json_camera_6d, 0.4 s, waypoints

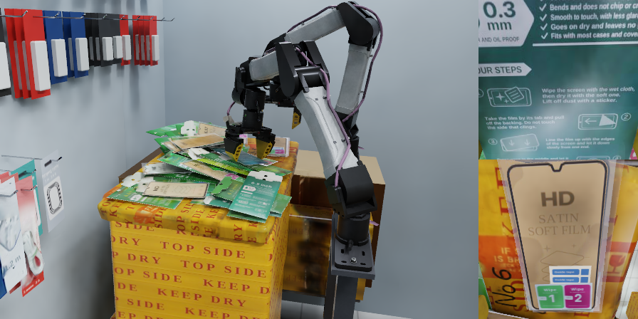R 121 -112 1391, -2 94 35, 99 6 -11, 94. L 25 -8 1256, -12 96 24, 78 -6 62, 89. Camera 513, 0 -92 -39
{"right": {"position": [0.121, -0.112, 1.391], "rotation": [0.126, -0.341, 0.932, 0.992, 0.057, -0.113], "gripper": 0.094}, "left": {"position": [0.025, -0.008, 1.256], "rotation": [-0.613, -0.261, 0.746, 0.781, -0.059, 0.621], "gripper": 0.089}}

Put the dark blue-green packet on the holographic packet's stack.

{"right": {"position": [0.121, -0.112, 1.391], "rotation": [0.126, -0.341, 0.932, 0.992, 0.057, -0.113], "gripper": 0.094}, "left": {"position": [0.071, -0.022, 1.156], "rotation": [-0.545, -0.252, 0.800, 0.832, -0.048, 0.552], "gripper": 0.085}}
